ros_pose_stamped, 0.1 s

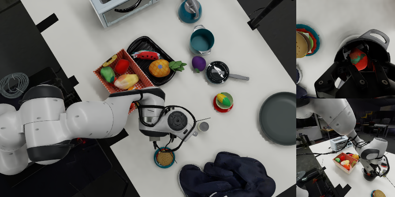R 542 -278 54, 0 0 -100, 50 87 1, 43. Camera 440 -251 1375, 6 9 -99, 84 -55 0
pose: {position: {x: 0.5424, y: -0.2782, z: 0.0544}, orientation: {x: 0.258, y: 0.966, z: 0.003, w: 0.001}}
gripper: {position: 0.0434}

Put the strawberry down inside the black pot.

pose: {position: {x: 0.5424, y: -0.2782, z: 0.0548}, orientation: {x: 0.258, y: 0.966, z: 0.002, w: 0.002}}
gripper: {position: 0.0580}
